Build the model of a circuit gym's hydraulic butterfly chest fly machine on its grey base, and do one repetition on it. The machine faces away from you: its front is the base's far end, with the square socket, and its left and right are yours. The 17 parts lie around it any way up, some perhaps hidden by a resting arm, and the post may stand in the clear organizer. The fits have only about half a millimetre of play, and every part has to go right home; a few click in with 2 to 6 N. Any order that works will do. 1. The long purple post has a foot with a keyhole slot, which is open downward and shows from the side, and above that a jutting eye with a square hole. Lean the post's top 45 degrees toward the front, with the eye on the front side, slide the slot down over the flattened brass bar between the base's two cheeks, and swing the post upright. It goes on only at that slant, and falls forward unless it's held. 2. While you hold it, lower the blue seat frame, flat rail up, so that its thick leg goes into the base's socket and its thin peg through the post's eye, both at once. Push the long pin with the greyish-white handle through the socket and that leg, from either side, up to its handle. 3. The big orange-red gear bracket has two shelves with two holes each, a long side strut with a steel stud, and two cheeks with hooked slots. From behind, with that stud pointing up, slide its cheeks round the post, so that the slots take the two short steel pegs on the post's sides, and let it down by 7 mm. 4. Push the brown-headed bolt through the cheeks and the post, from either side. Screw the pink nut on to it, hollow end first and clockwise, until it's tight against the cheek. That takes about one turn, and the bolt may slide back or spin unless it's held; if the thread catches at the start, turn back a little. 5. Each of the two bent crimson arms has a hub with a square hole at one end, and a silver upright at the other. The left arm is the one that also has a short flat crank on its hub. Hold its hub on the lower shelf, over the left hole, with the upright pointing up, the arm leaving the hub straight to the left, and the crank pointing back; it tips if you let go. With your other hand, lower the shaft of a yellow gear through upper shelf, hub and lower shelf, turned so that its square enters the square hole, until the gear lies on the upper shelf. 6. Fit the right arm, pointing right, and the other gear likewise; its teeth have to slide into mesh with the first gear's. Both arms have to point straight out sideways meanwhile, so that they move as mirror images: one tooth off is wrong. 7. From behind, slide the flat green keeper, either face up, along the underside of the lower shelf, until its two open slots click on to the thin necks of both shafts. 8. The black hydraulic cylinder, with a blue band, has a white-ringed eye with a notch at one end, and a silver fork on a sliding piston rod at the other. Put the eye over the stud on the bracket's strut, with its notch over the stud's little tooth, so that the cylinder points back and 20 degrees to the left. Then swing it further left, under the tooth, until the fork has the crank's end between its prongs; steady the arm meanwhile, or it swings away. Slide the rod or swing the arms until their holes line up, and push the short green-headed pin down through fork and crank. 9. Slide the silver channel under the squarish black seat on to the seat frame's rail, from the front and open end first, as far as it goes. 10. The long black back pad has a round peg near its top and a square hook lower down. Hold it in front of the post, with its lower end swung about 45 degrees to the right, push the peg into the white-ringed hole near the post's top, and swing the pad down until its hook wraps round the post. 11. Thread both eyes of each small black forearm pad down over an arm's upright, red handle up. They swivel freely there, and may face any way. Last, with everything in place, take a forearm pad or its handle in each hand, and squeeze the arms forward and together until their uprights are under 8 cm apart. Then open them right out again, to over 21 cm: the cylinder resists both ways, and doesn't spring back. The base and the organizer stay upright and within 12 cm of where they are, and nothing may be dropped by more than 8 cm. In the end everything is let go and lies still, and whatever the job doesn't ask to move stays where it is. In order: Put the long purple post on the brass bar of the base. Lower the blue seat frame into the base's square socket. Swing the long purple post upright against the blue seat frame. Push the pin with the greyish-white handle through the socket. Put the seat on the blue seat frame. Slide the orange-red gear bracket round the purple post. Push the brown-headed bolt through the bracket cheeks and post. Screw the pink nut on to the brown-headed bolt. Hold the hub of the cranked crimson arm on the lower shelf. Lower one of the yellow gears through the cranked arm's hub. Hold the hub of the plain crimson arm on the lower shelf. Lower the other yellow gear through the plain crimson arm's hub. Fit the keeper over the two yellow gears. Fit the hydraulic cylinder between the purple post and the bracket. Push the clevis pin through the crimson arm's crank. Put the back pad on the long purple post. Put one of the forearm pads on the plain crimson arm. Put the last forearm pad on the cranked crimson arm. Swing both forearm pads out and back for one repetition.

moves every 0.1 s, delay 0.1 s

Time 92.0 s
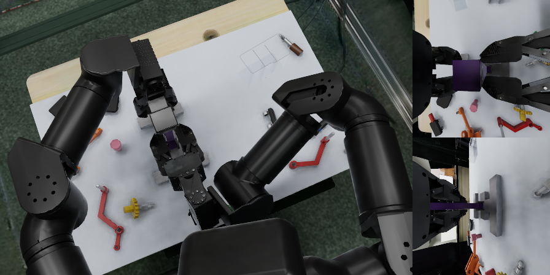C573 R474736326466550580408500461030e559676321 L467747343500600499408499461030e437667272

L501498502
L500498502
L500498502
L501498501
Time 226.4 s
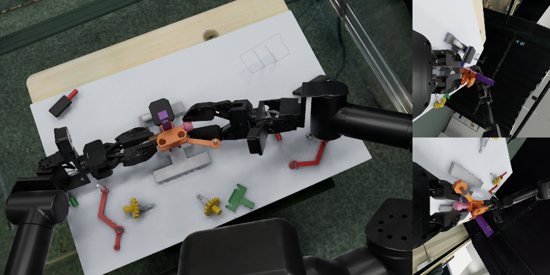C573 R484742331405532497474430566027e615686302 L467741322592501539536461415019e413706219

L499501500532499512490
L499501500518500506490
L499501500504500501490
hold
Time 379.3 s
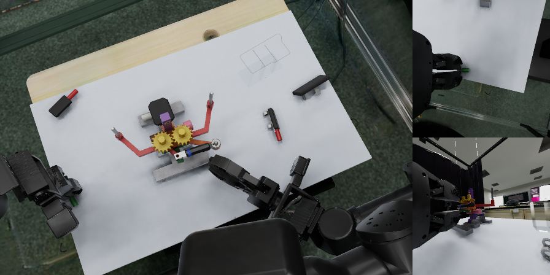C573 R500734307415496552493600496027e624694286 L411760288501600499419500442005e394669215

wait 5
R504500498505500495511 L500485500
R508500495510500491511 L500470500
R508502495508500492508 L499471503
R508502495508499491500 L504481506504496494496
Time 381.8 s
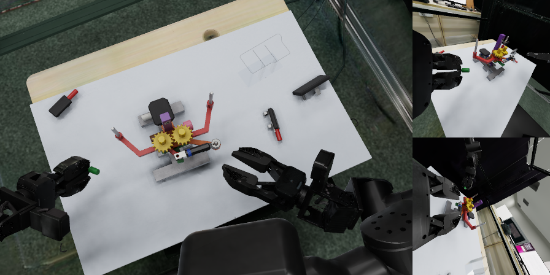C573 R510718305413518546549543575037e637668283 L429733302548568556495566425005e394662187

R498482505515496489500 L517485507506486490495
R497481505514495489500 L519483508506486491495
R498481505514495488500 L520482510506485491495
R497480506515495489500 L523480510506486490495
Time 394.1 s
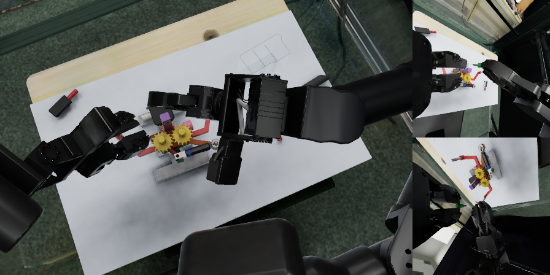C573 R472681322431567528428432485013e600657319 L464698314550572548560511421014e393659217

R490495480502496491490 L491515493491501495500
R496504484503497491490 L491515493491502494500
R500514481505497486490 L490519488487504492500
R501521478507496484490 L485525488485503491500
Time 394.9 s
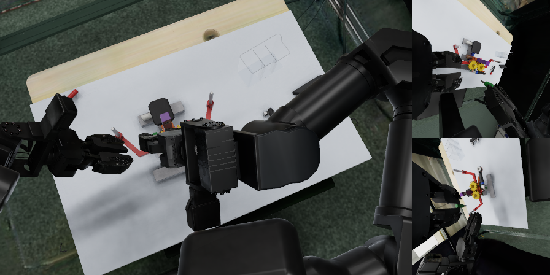C573 R473693307459584536410468471013e575646324 L455713304572569514547467419014e393664217

R509524498505500492490e488486498 L493515493492501496500e503511505
R513530500507500490490e484483498 L494513492491502494500
R513528500507499490490 L492515493492502495500
R511527501506500492490 L496510496496501497500
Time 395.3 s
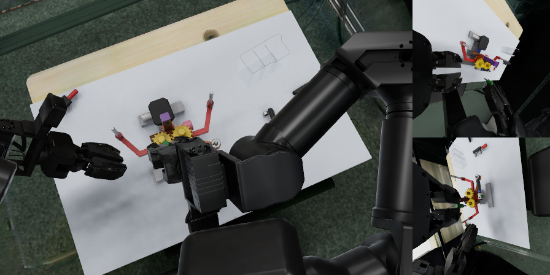C573 R476702307469585542407481469013e569642324 L453718300576564504543454422014e394667220

R510526502505500493490 L498505498498500499500
R510525501504500493490e485489497 L500503498
R507520502503501495490e485485496 L500503499499501499500
R506515502503500496490 L499503499
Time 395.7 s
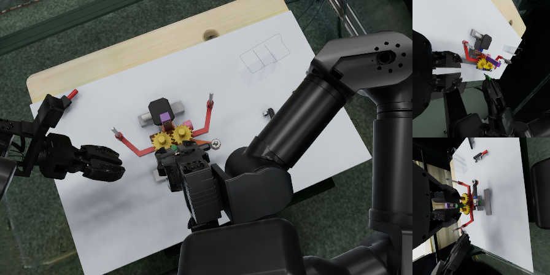C573 R480713307478584549405494468013e563640323 L452720299578562500540450423014e394668220

R504509501502500498490 L500503499
R502507500 L500502499
R501509499e494493498
R501510499e493492497
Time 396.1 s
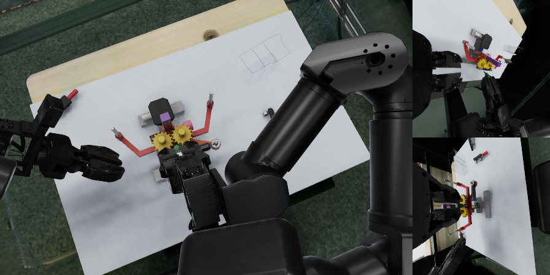C573 R481716308480583552405496468013e560639322 L451721299579562500539449423014e394668221

R501506500
R501507500
R500507499
R500507499
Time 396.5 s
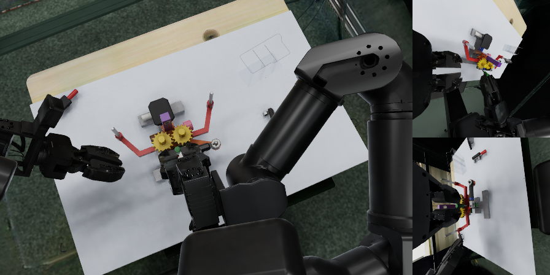C573 R481719308480583552405496468013e558637321 L451721299579562500539449423014e394668221

R499505500
R500504500
R500502500
hold
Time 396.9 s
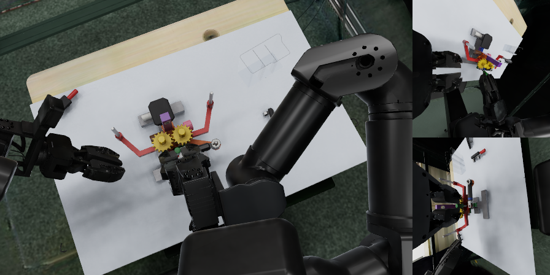C573 R481721308480583552405497468013e557638321 L451721299579562499539449423014e394668221

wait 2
R499505500498500499490
R499508500496500498490
R498506501
R498504501
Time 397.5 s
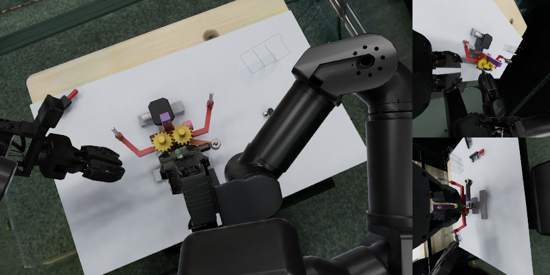C573 R481723308481585549405497468013e558639322 L451721299579562500539449423014e394668221

R499504500
R500505500
R500505501
R500505501
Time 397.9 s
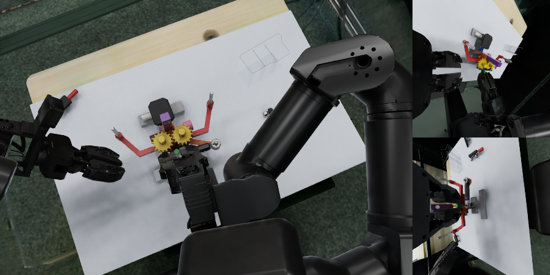C573 R481724308481585549405497468013e557640322 L451721299579562500539449423014e394668221

R500505500
R500504500
R500502500
hold
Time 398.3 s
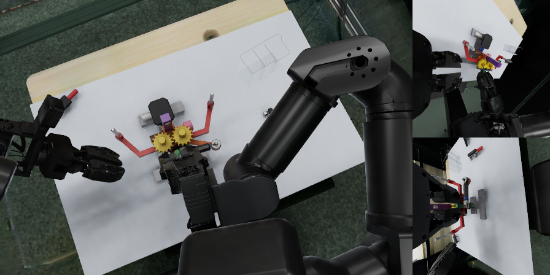C573 R481726308481585549405497468013e557641322 L451721299579562500539449423014e394668221

hold
R500503501498502499490
R499506501497503498490
R498505501497502498490
R499504500
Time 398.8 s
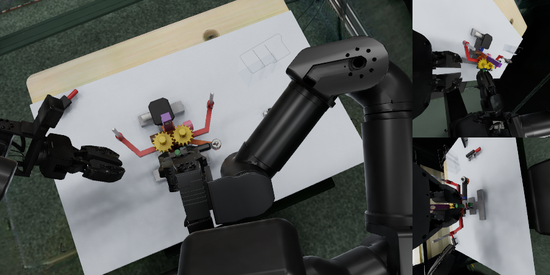C573 R481728309484587547404498471013e556642322 L451721299579562500539449423014e394668221

R499504500
R500505500
R500506500
R501505500
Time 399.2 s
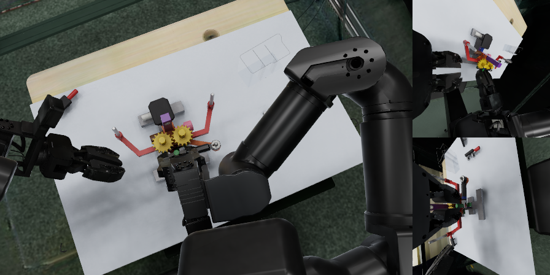C573 R480729309484587546404498471013e556643322 L451721299579562500539449423014e394668221

R502504500
R502504500
R502504500
R502504500
R502504500
R502504500
R502504500
R502504500
R502504500
R502504500
R502504500
R502504500
R501502500500500500514
R500501500500500500511
R500500500500500500508
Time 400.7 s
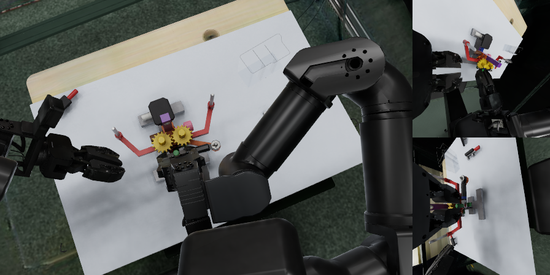C573 R480729309484587546404498471018e556643322 L451721299579562499539449423014e394668221

R500499499
hold
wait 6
R501492497
R502485493
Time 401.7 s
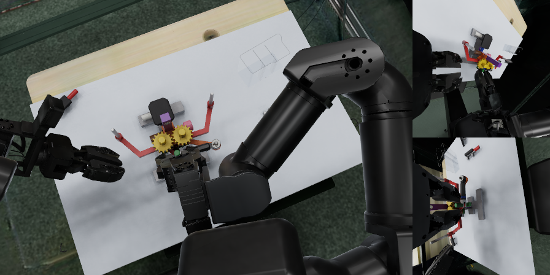C573 R480728308484587546404498471022e556643322 L451721299579562500539449423014e394668221

R502482491
R503482491
R514492502500505502526
R525503513500511504526
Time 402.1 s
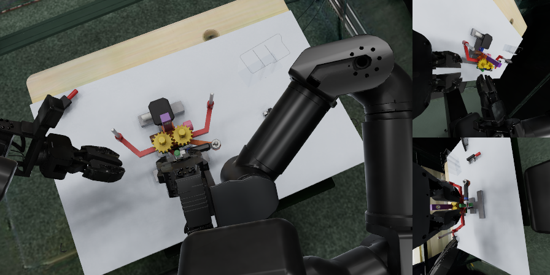C573 R482722305484587547404497472025e557640322 L451721299579562500539449423014e394668221

R529509514499511502519
R530510513499511502507e516496501
R531509516500513504500e517496500
R529508515500511503500
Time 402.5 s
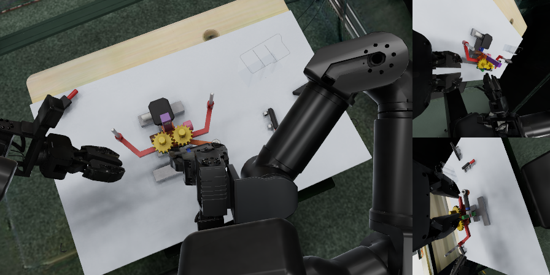C573 R493724312487586549401491489047e564640323 L451721299579562499539449423014e394668221

R529509514499511502500
R531509516500512503500
R529508514500511503500
R530509514500511503500
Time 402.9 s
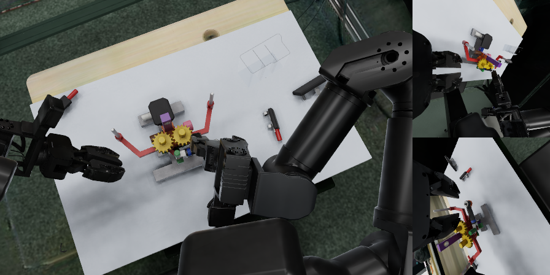C573 R504727319491586551401486506047e572641323 L451721299579562499539449423014e394668221

R530509516501512504500
R530509514500511503500
R530509514500511504500
R531508516501512504500
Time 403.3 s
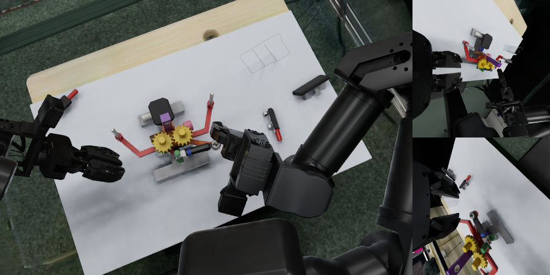C573 R514729324494585552404481520047e578643323 L451721299579562499539449423014e394668221

R530509514500511503500
R529508515501511504500e531518495
R531509516501512504500e535522493
R532513514500512502500
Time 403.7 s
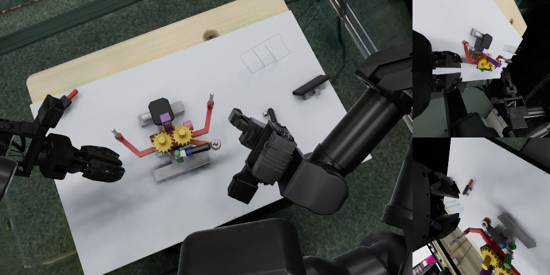C573 R526731332496583555411472536047e591647321 L451721299579562499539449423014e394668221

R529510515501512504500
R531509516501512505500e536519485
R530509514501511504500e537521483
R530510515501512504500
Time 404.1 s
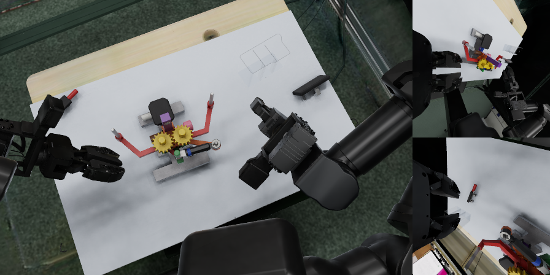C573 R538735339500582557420466550047e604654317 L451721299579562499539449423014e394668221

R531510516501512504500
R529508515501511504500
R528508515502511504500e528517478
R528508516502511505500e526517478
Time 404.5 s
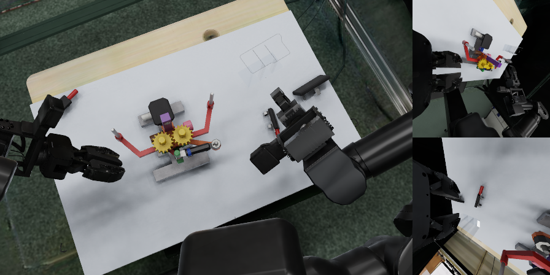C573 R549738345504582558430461560047e614658311 L451721299579562499539449423014e394668221

R529510513501511504500
R515503509502506502500
R513504507501505502500
R514504508501505502500e511507488
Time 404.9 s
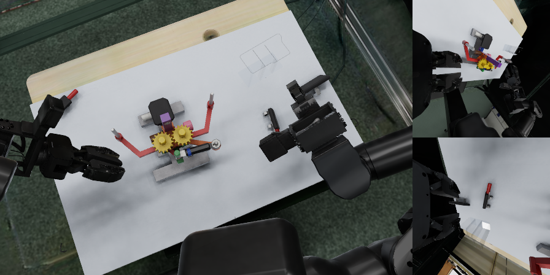C573 R558740350507580559441455567047e621663305 L451721299579562499539449423014e394668221

R515504507501505502500e510507488
R512504505501504502500
R509503505501504501500
R508502504500503501500
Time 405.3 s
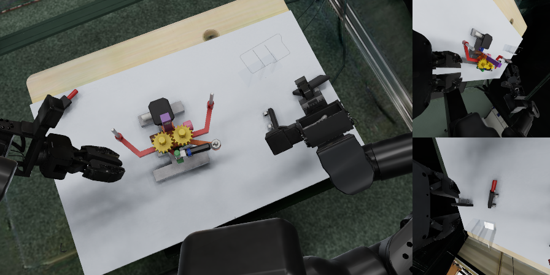C573 R563741353508579560448452570047e625665301 L451721299579562499539449423014e394668221

R507502503500502501500
R506501503
R505502502500502500500
R506502503501502501500
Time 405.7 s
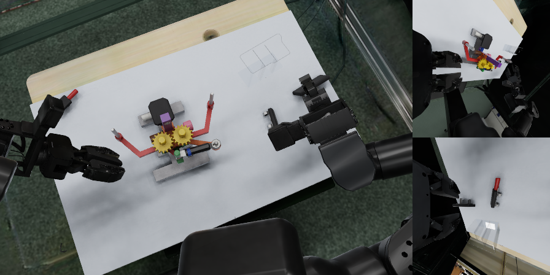C573 R565741355508579560450451572047e626665299 L451721299579562499539449423014e394668221

R505503502e504506495
R504502500
R502502500
R502501500
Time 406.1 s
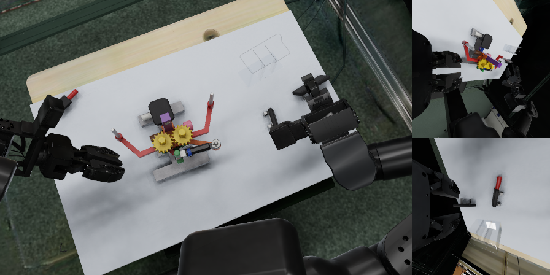C573 R566742355508579561452450572047e628666298 L451721299579562499539449423014e394668221

R502502500
R501502500
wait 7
R501508505499501500479
R502513509499501500479
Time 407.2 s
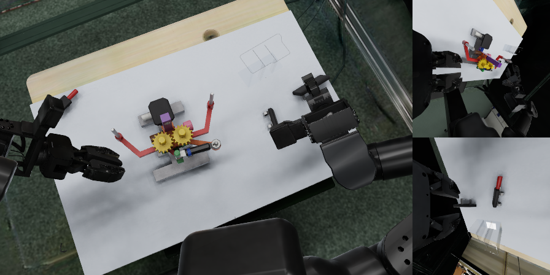C573 R567743356509579560452450572045e627666298 L451721299579562499539449423014e394668221

R502512510501500500484
R502510508501500500494
R501506504
R500504504
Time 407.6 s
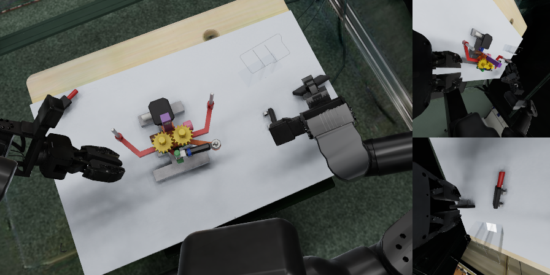C573 R567748359509579560453450573028e626667299 L451721299579562499539449423014e394668221

R500505505
R501505505
R501502503
R500502502
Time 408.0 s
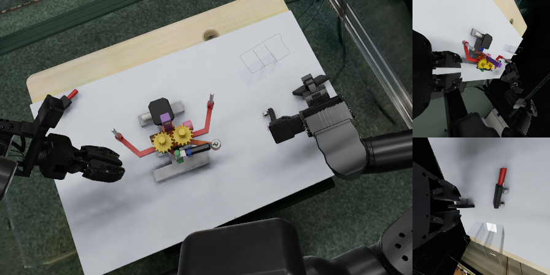C573 R568749360509579560453450573028e626668299 L451721299579562499539449423014e394668221

R500504503
R501505504
R501504504
R500501502500500500473
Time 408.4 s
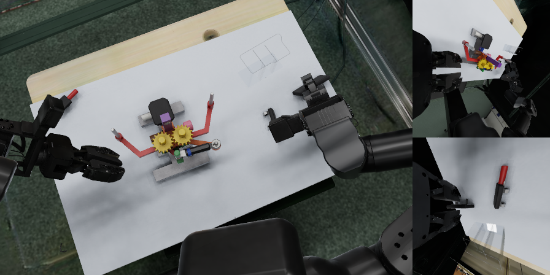C573 R568751362509579560453450573028e626668299 L451721299579562499539449423014e394668221

R500500501500500500473e502504497
R500500500500500500482e502504497
R502501500500501500490
R502501500500500500489
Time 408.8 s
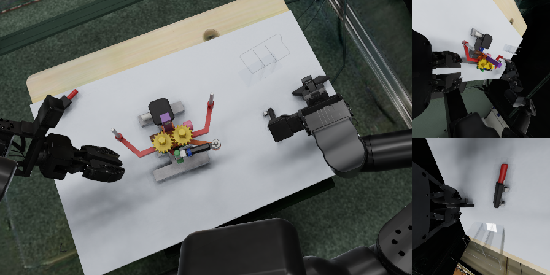C573 R567751362509579561452450572012e626669299 L451721299579562499539449423014e394668221

R501501500500500500489
R501501499
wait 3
R501485499 L496503501505497501500
R501470499 L492505502511495502500
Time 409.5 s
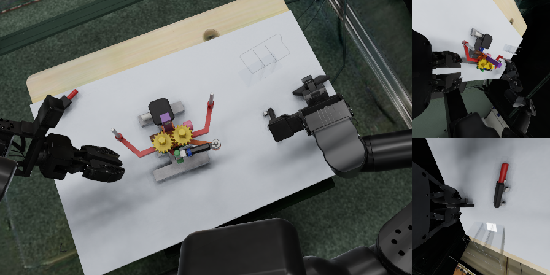C573 R568751362509579560452451573012e626669299 L451722299578562501540450423014e394668219

R498471503 L492504500509496501500
R492473506499500502490 L494503500507497501500
R488469510496500503490 L494504501509497501500
R484461516498499504490 L493504501510496502500
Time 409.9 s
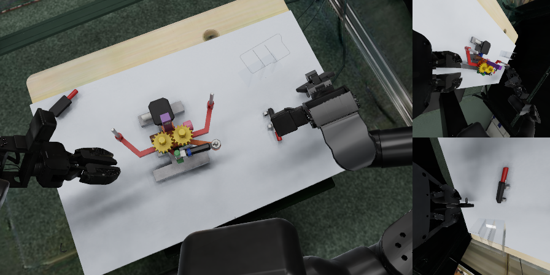C573 R567741362509582557453453575012e628665297 L448724300576563514546462420014e393668211

R489472513500499503490 L496503499506497501500
R488474511499499503490 L497502500506498501500
R484472510497500503490 L494503502508497502500
R479464516498500504490 L492504500509496502500
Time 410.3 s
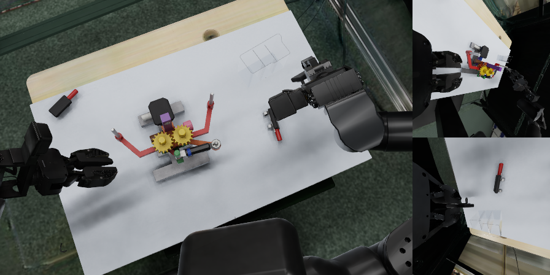C573 R562730365506585552454456577012e628661298 L445725301574563525551473418014e392668203

R485476511499499503490 L495503500506497501500
R484476511499500503490 L496503499506497502500
R478476508496500503490 L495503501508497503500
R472469512498499504490 L493505500508497503500
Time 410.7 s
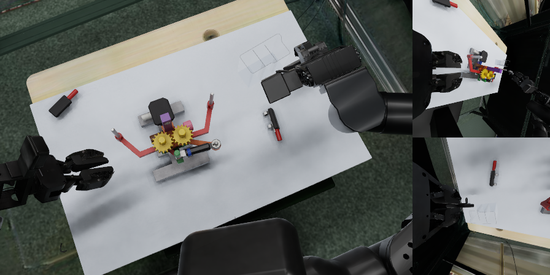C573 R555721368502588547456458580012e625659302 L442726302570562536556484419014e393666197

R482478509499500503490 L496505499505498502500
R481481508498500503490 L497505498505498501500
R475481506496500503490 L496504500507497502500
R469475509497499504490 L494506499507496503500
